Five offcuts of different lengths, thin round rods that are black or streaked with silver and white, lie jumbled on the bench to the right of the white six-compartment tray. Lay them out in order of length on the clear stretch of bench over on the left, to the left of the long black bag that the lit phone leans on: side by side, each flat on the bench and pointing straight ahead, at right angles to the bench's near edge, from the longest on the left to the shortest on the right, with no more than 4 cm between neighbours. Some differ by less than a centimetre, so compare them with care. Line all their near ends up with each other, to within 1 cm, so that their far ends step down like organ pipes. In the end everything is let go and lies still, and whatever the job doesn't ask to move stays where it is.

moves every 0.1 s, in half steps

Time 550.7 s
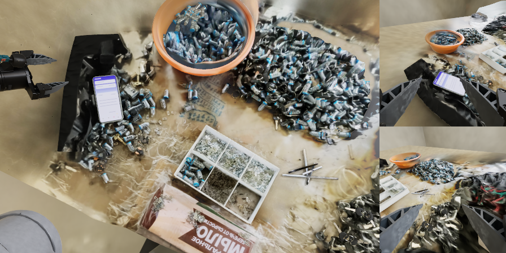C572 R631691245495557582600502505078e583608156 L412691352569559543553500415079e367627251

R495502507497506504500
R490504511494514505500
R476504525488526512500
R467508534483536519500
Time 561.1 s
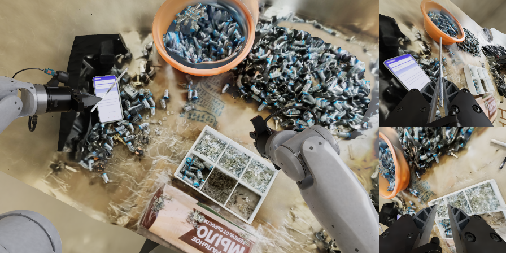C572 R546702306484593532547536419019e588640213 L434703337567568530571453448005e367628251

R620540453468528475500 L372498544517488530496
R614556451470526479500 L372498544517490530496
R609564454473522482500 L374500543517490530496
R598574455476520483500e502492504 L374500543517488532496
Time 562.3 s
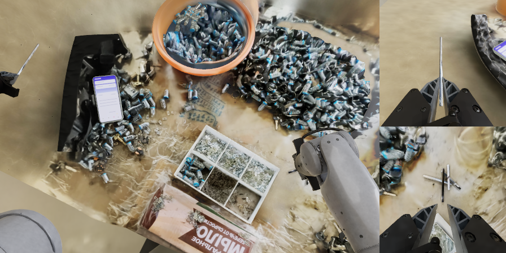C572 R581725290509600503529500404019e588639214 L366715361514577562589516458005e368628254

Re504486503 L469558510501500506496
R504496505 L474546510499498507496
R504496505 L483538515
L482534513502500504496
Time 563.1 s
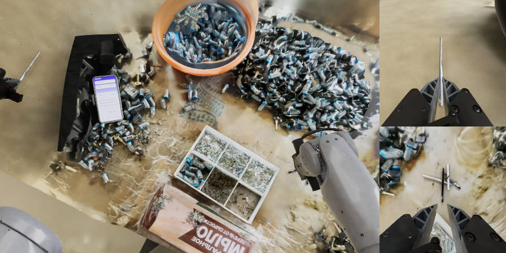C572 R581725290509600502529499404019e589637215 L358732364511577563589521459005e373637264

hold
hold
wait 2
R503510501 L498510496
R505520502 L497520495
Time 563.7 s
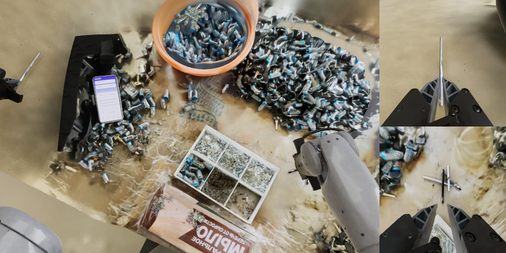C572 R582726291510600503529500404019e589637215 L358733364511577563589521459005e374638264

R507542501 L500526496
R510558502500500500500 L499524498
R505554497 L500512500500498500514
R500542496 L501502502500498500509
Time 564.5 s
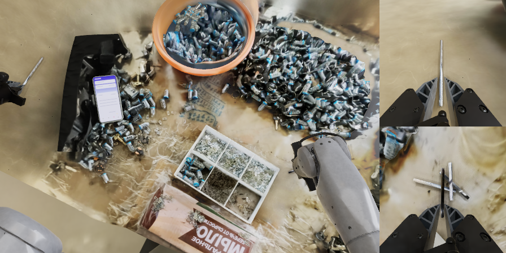C572 R584738291510599503528500404007e586642218 L358737363511577563589521459014e375642264

R496504497500500500493
R496504497
R496504497
R496504497
R496504497
R496504497
R496502497
R496502497
R496488497 L499488489
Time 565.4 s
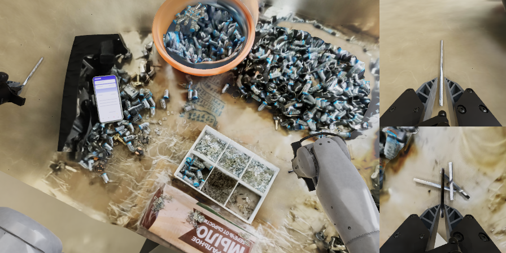C572 R584738291510599503528500404005e586642217 L358736363511577563589520460014e375640264

R498472496 L497476479
R493440503503498501496 L503446479
R495450507 L512452488496502502500
R491440509505496502496 L520452486494506501500
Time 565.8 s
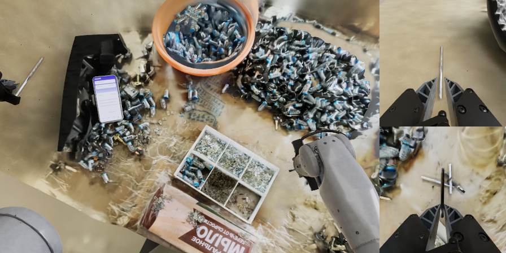C572 R581729291509600504529501404005e588639215 L359727360512577563590519460014e370629261

R492458502 L516458488
R461450516512492507496 L534432488497504499500
R422442518520484515496 L552402488497504493500
R400434524528480517496 L576398483495504485510
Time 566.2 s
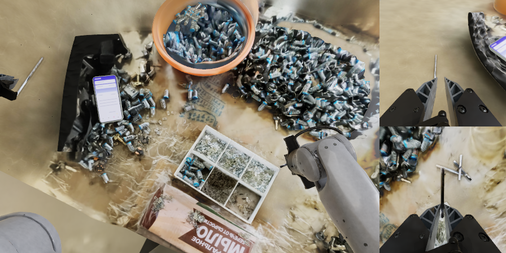C572 R572721293502599512535511407005e590636211 L366714358515579560589516458014e367624253

R397438521528480517496 L593414477493504481510e495518438
R391448517527478520496 L610448465490508476506e500528453
R387456519527476520496 L621466466491508471500
R384466518527478518496 L622484459486508471500
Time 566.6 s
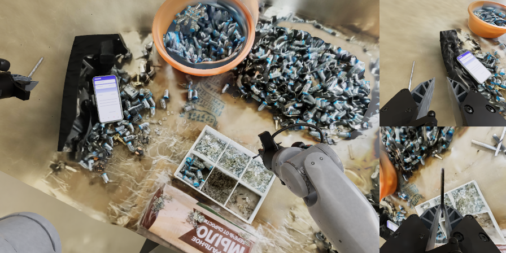C572 R547708299483592535547538420005e591636207 L390703349533580551588494453023e366628243

R383470519527478518496 L624490458485510469500
R375480518527478518496 L624496453485510469500
R374486519527478518496 L623498452486510471500e505522493
R372496515522478518496 L621498452486510471500e505522497
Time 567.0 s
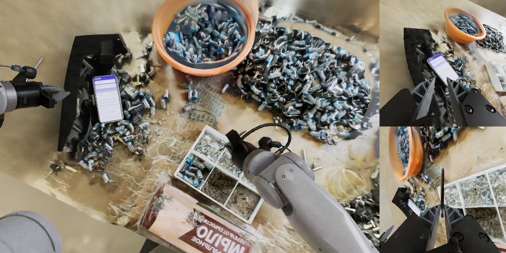C572 R522704304466580549551559438005e589641209 L416701340553575539581469450023e367631242

R373500517522478518496 L622496454486508471500
R369502519525478519496 L621498452484508472500
R370504516524478517496 L623496452483510470500
R377504513521480516496 L623496452484510472500
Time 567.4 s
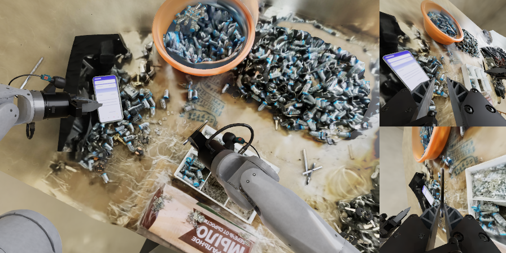C572 R497703309449565556551576459005e583649215 L441700330571565528569446451023e368634244

R384502514519482517496 L623496452486510471500
R418502511512486512496 L624496449486512471500e506502544
R446502504508490507496 L622498450484512472500e508498554
R475500503504496503496 L614500451483512475500
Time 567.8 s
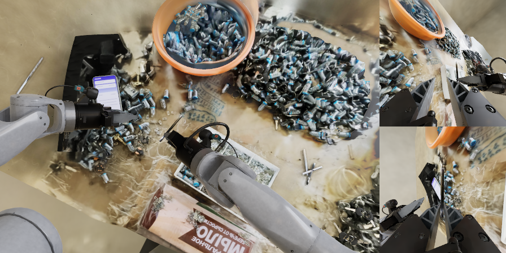C572 R483703311440556557548583470005e578654220 L466699320585550516551427454023e369636252

R490502498 L609500454486510476500
L578498469492508484500
L550496480495506489500
L525496492
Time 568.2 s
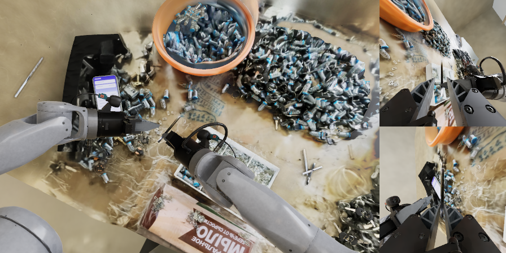C572 R482703311439556557548583470005e577654221 L479699315591541510541420457023e372639257

L507500497
hold
hold
L509504500
L518508500
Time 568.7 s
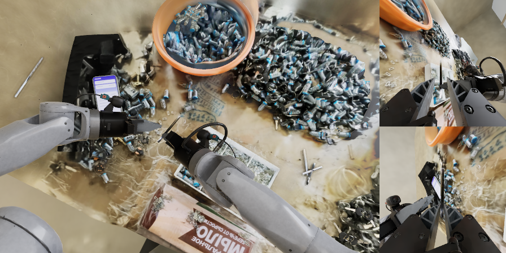C572 R482703311439556556548582470005e577654221 L481699314591540510540419457023e373641258

L530514501
L537516502501500502500
L532512502
L526508503
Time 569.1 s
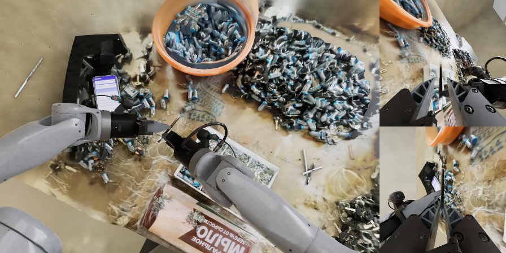C572 R482703311439556556548582470005e577654221 L487702315591541510541420457023e376647258

L512506503500500500477
L504500500500500500477
L502500499498500501490
hold
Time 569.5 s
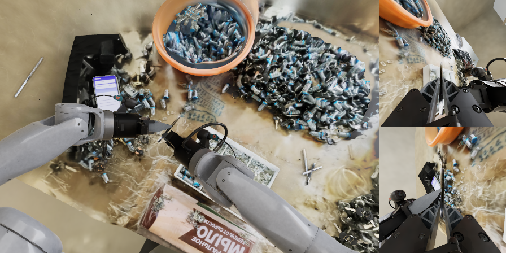C572 R482703311439556556548582470005e577654221 L488703315591541510541419458005e377649259

hold
hold
R500500500500500500516
R500500500500500500516
R511492490500500500511 L487500504501500502496
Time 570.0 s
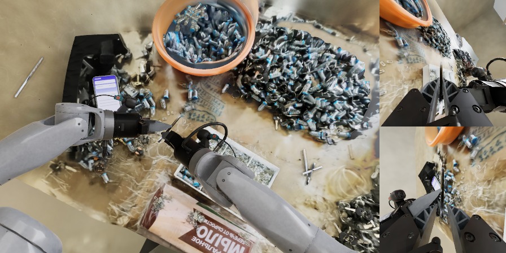C572 R482703311439556556548582470018e577654221 L488703315591541510541419458005e377649259

R520482481 L470500512503498505496
R556474469496504495500 L433500532507496510496
R585468461490508494500 L407500543509496514496
R616482473482514486500 L387504550510494520496
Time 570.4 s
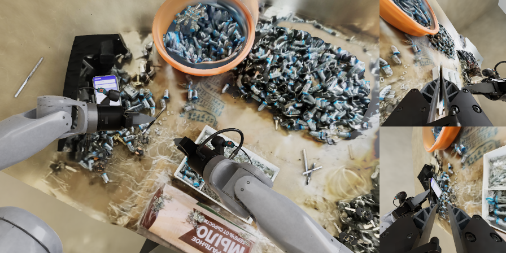C572 R494698304443561555549579463019e584648213 L474702322587547514548424455005e372639259

R633500487474520479500 L379504549509494522496
R639504493473522477500 L378504546510494524496
R636502492474520479500 L378504546512492525496
R636504492474520479500 L376502547514490524496
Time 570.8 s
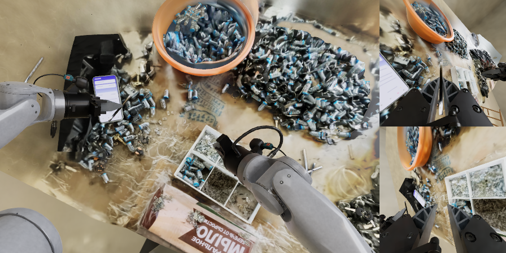C572 R521700301461579546553561441019e590639207 L450702331577559522562438452005e369631254

R640504495473522477500 L376502547515490526496
R637504494472522478500 L376502547514490529496
R635504495473522480500 L378500546514490529496
R632514494475520481500 L377498544516488528496
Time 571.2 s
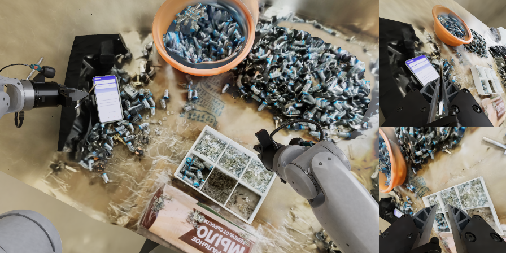C572 R545702298478591534551540424019e592633205 L428703340564570532574455450005e367630249

R632522492477520480500 L377500544516488528496
R626536486475520481500 L379500543514490529496
R620542486477516484500 L377498544514490529496
R615554485480514485500 L377500544516490528496
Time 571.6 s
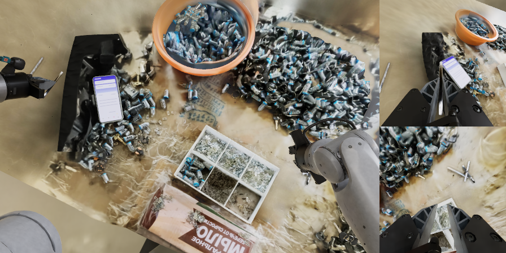C572 R575710296496598517544518412019e592632208 L399703350543578546586481453005e367628247

R614562483480516485500 L380504542516492528496
R604566481480514487500 L389524541512492525496
R596566482483512488500 L397544539510494522496
R565550487488508493500 L415572530507496519496
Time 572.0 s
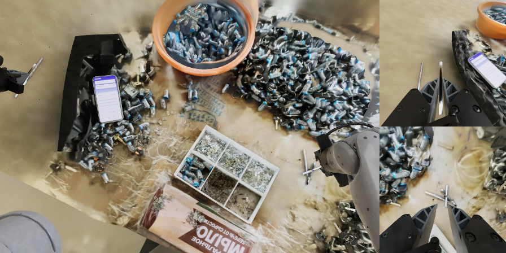C572 R595720293505600506537504407019e590634213 L379707358529578555590498456005e367627251

R538534491492504497500 L430588525504496513496
R515518495 L453588518500498509496
R504510494 L468556511500500509496
R498506496 L468546511502500508496
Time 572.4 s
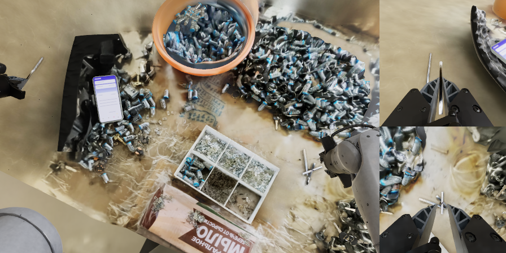C572 R600724292507600503535501406019e589635215 L368725361522579558591505458005e371627264

R498504496 L479538512
R498504496 L489534514e517558503
R498504496 L492530515e519558502
R498504496 L494516512
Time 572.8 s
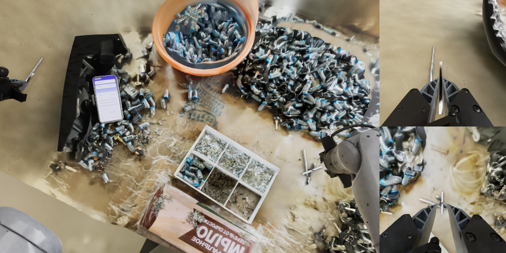C572 R600724292507600503535501406019e589635215 L365732363521579558591507458005e374636265

R498504496 L499502507
R499504498
hold
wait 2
R505518502500502500495 L499510498
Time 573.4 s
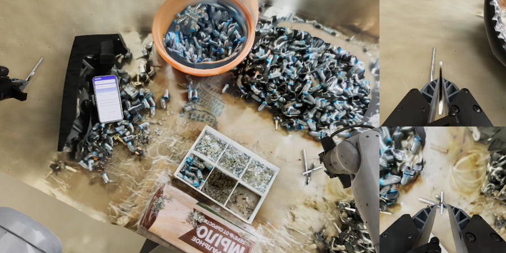C572 R600725292507600503535500406019e589636216 L365732363521579558591507459005e375638266

R511534504500504500495 L499520498
R510550502 L501524502
R509558505498504501500 L502524504
R503546501 L502512504500500500514
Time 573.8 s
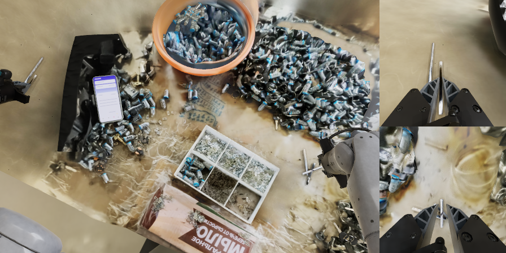C572 R602735293507600503533500405015e587639219 L365737363521579558591507458006e377642267

R498530501 L503502501500500500509
R498514501500500500485 L501498502500500500505
R500504500500500500485
hold
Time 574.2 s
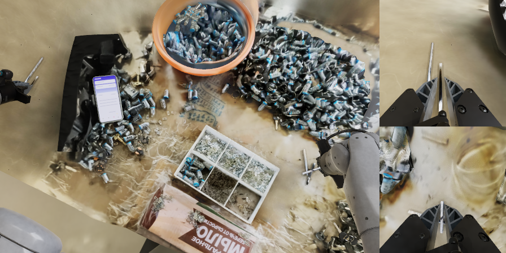C572 R602737293506600502533500405005e586640220 L365737363521579558591507458014e376641267

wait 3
R500482500 L496484491
R500464500 L492470479
R488430508505498502496 L500442478
R490446507 L512452483
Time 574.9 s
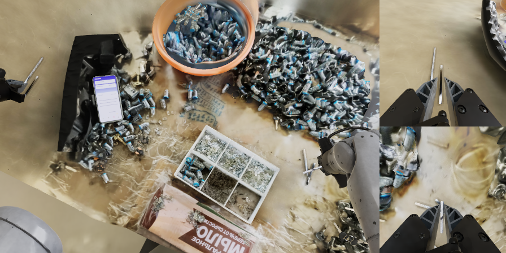C572 R600730293505600503534501406005e588637217 L365728361521578559591506460014e372632264

R486436509507498501496 L512460483496504502500
R490456503 L516460483497502499500
R451450519515492508496 L541428484495506498500e478488435
R407446523523486516496 L563398483494504492500e475512408
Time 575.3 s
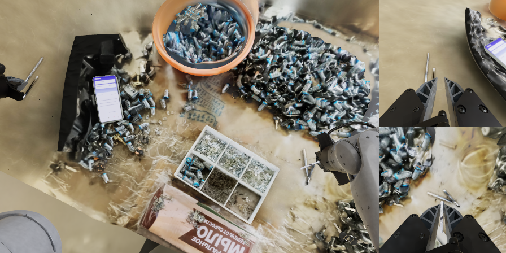C572 R591720296501599511537510408005e590634213 L372717358523581554590503457014e368624259

R385438529528480517496 L583392482498502481510
R385444524529480515496 L602412473496506478510
R381450524528482517496 L615452458490508476506
R379456525528482517496 L624476453489508472500e500524469
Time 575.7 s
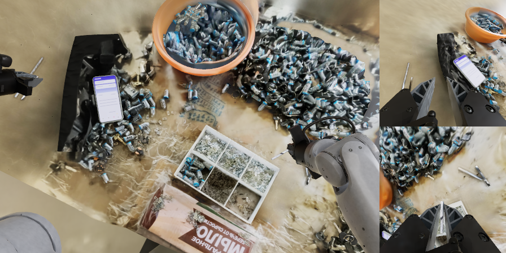C572 R567708302486594532547535419005e592633206 L393703351538579548588486454023e366626247

R375466527528482516496e495520489 L625492446486508471500e502528477
R372474524526482516496e493526499 L629492449487510469500
R364484526527482518496 L626494448486510471500
R366490527526482516496 L623496447484510472500
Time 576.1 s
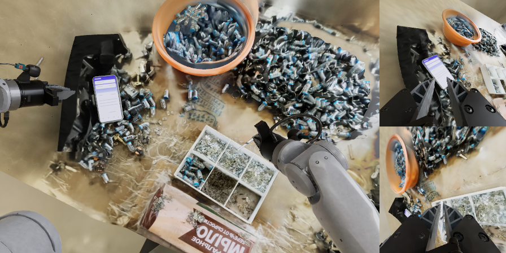C572 R541703309471583548551556434005e590638207 L420701340558573537579462451023e367630245

R363498524523482516496 L625496446486510471500
R361502525523482516496 L625498446486510471500
R358502524524480517496 L628496447486510471500
R358502524524480517496 L626496448484510472500
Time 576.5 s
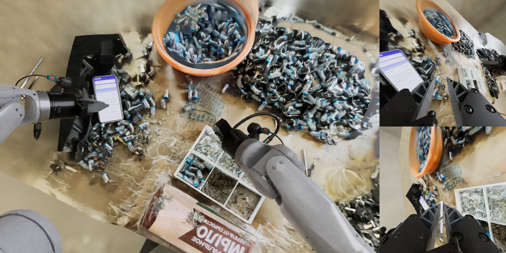C572 R514702316456568558551572454005e585646213 L446700329574562525565441452023e368633247

R367502524523484516496 L627494445484510472500
R373502522520484515496 L625496446486510471500
R407502514514488511496 L621496446487512473500
R438502510508492507496 L613498448486512476500
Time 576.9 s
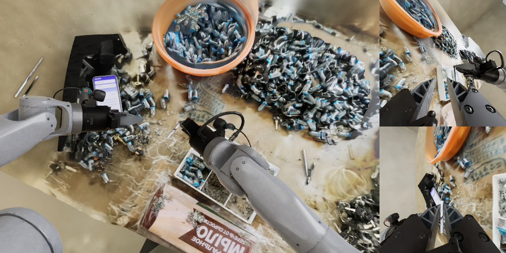C572 R492702320445556562548582469005e578653220 L471700318587547514548424455023e370634255

R471502505 L583496464491508482500
R489502501 L554496478495504489500
L527494491497500493500e506512508
L510496497
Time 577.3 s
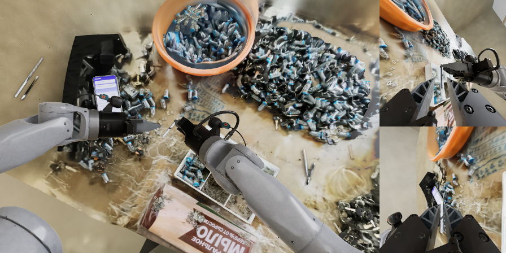C572 R490702321444555562548583470005e577654222 L480699314591541510541419457023e372638259

hold
hold
hold
L509504500
L516508501502502499500
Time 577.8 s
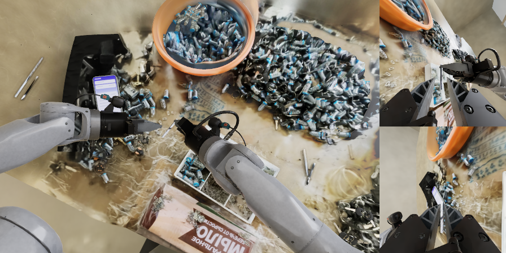C572 R490702320443555561548583470005e577654222 L481700314591541510541419457023e373639260

L528512502
L538514504
L533510504502502499500
L527506505
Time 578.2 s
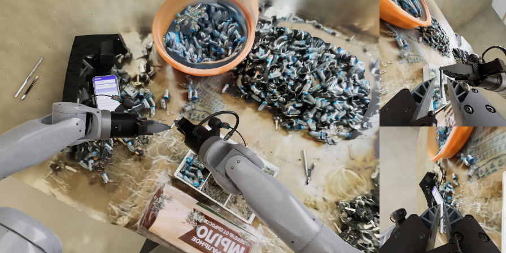C572 R490702320443555561548583470005e577654222 L487702315591541509540420456023e376646260

L513504505500500500477
L504502500499500498477
L500502500500500500490
hold
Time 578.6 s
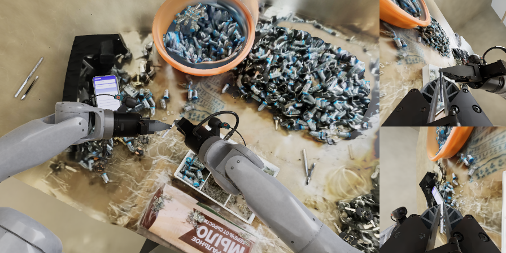C572 R490702320443555561548583470005e577654222 L488703315591540508539420456005e377647261

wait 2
R502498499500500500516
R502498499500500500516
R510490489500500500511 L487500506
R521480479 L473498513502498504496
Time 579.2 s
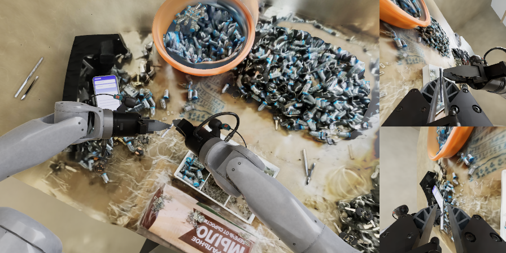C572 R490701319443555561548583470019e579653220 L487703316591540509540420455005e376645261

R558474463497500493500 L433500532505496511496
R587470451491500486500 L406498541507496514496
R620480458486500476500 L388502548509494518496
R635496462482496467500 L380504547510494520496
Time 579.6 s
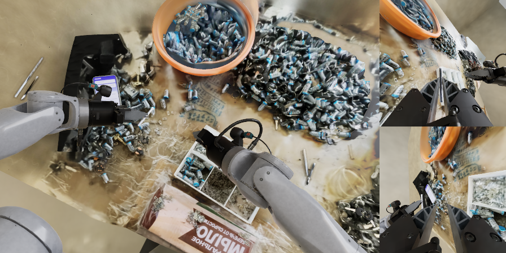C572 R504698309447564555556576465019e586646212 L471701323587547514547426453005e372633263

R642500467481496465500 L376506542510492526496
R641500470481498465500 L375506540511490528496e482498444
R641500470481498465500 L373502541512488525496
R640502468479496466500 L374500543515488526496
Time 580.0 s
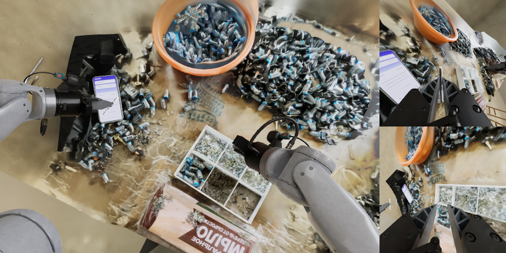C572 R535700300466586539576550458019e592634205 L443703333574563524565443449005e368629253

R637510467480496468500 L375498540516486528496
R635518466483498468500 L376498538516486528496
R629532464483498468500 L376498538514488529496
R627540463482498471500 L376498538514488529496
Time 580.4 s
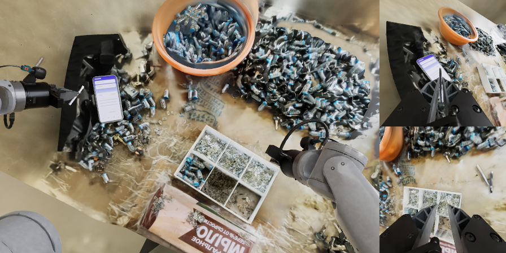C572 R561706292485596525586525456019e593630202 L417703341556574538579465450005e367629246

R619552462483498475500 L376498538517488530496
R617562461484500477500 L375500536517488530496
R603570459487500482500 L379514534514488529496
R594574461488498484500e499500503 L382530532514488529496e502510499
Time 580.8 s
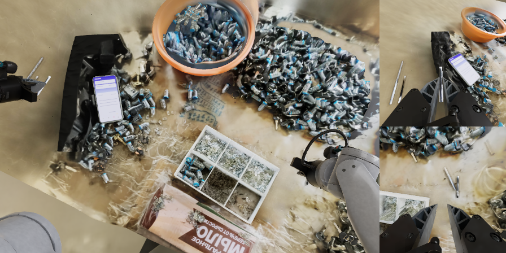C572 R584719284500599515590506456019e593630200 L391705349535579551588490454005e366628244

R567556468489500487500e501496506 L414566524511490523496e504516513
R545530483494500492500 L444590518509492514496
R520508499 L473606504503498510496
R508502498 L487606502501498506496
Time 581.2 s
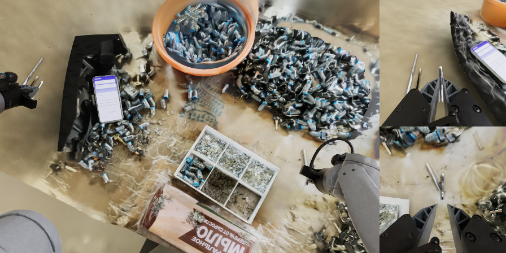C572 R591725281505599511590500456019e593630201 L381723352525578557591502458005e368631249

L497578499
L498548501499500503496
L500518504
Re503490505 L500504504
